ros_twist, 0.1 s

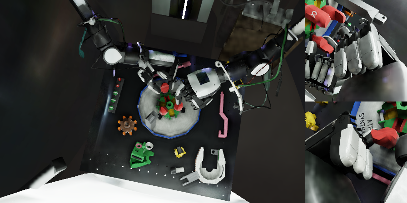R 391 -10 52, 56 32 -77, 51 -86 1, 26, tips 19 97 72, 20 46 77, 16 74 8, 35 72 0, 52 73 -14. L 420 93 104, -2 -36 -93, 54 -79 29, 90, tips 30 -127 71, 26 -12 75, 21 -72 11, 36 -69 -3, 50 -67 -14. Camera 735 22 1182, -25 -5 -97, -22 98 0

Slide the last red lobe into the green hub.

right_twist: {linear: {x: 0.014, y: 0.004, z: -0.028}, angular: {x: 0.00, y: 0.00, z: 0.00}}
right_gripper: {position: 0.000}
right_thumb: {thumb_x: 0.000, thumb_y: 0.000, thumb_z: 0.000}
right_index: {index_x: 0.000, index_y: 0.000, index_z: 0.000}
right_middle: {middle_x: 0.000, middle_y: 0.000, middle_z: 0.000}
right_ring: {ring_x: 0.000, ring_y: 0.000, ring_z: 0.000}
right_little: {little_x: 0.000, little_y: 0.000, little_z: 0.000}
left_twist: {linear: {x: 0.000, y: 0.000, z: 0.000}, angular: {x: 0.00, y: 0.00, z: 0.00}}
left_gripper: {position: 0.095}
left_thumb: {thumb_x: 0.000, thumb_y: 0.000, thumb_z: 0.000}
left_index: {index_x: 0.000, index_y: 0.000, index_z: 0.000}
left_middle: {middle_x: 0.000, middle_y: 0.000, middle_z: 0.000}
left_ring: {ring_x: 0.000, ring_y: 0.000, ring_z: 0.000}
left_little: {little_x: 0.000, little_y: 0.000, little_z: 0.000}
